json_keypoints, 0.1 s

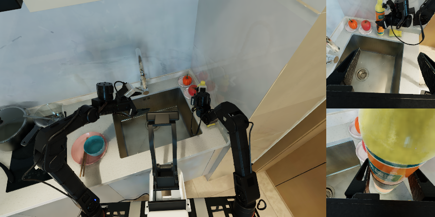R 552 -229 112, 91 -15 -39, -16 -99 1, 52. L 366 84 326, 41 -83 -37, -90 -44 -1, 91. Camera -134 -3 983, 57 0 -82, -5 -100 -3
{"right": {"points": [442.7, -211.0, 157.9, 557.7, -193.5, 111.3, 546.2, -264.7, 112.0]}, "left": {"points": [316.9, 184.3, 370.4, 316.2, 60.0, 325.1, 416.3, 108.8, 326.7]}}

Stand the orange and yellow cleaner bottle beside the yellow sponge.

{"right": {"points": [443.9, -212.2, 152.2, 556.0, -214.7, 106.8, 551.0, -245.9, 107.0]}, "left": {"points": [316.5, 183.9, 364.7, 314.6, 60.3, 317.1, 415.5, 109.4, 317.8]}}
